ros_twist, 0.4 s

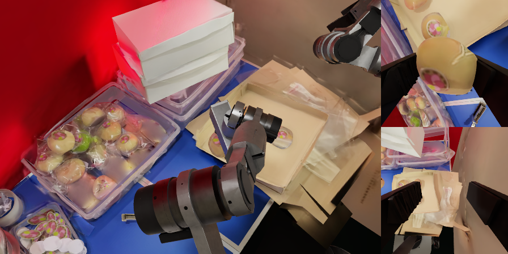R 372 -446 351, 54 -1 -84, -1 -100 1, 72. L 450 -60 129, 23 -32 -92, -82 44 -36, 63. Camera 190 397 902, 38 -46 -80, -77 -64 0

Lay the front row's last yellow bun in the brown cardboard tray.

right_twist: {linear: {x: 0.000, y: 0.000, z: 0.000}, angular: {x: 0.00, y: 0.00, z: 0.00}}
right_gripper: {position: 0.072}
left_twist: {linear: {x: -0.142, y: -0.201, z: -0.027}, angular: {x: -0.04, y: -0.02, z: -0.41}}
left_gripper: {position: 0.059}
